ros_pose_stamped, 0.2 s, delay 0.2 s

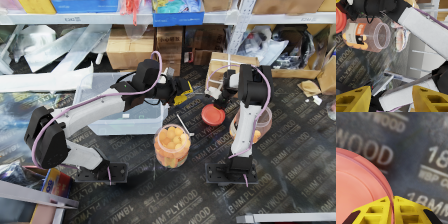R 387 -276 83, 13 14 -98, 85 -53 3, 1. L 231 -74 412, 20 -89 -41, 9 -40 91, 43. Camera -197 -12 1011, 50 1 -86, 1 -100 0
right_pose: {position: {x: 0.3868, y: -0.2756, z: 0.0827}, orientation: {x: -0.870, y: -0.484, z: -0.090, w: 0.030}}
right_gripper: {position: 0.0015}
left_pose: {position: {x: 0.2307, y: -0.0743, z: 0.4121}, orientation: {x: 0.835, y: 0.091, z: 0.061, w: 0.539}}
left_gripper: {position: 0.0427}

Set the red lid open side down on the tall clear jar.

right_pose: {position: {x: 0.3747, y: -0.2840, z: 0.1656}, orientation: {x: -0.885, y: -0.458, z: -0.081, w: 0.035}}
right_gripper: {position: 0.0000}
left_pose: {position: {x: 0.2306, y: -0.0743, z: 0.4121}, orientation: {x: 0.835, y: 0.091, z: 0.061, w: 0.539}}
left_gripper: {position: 0.0426}
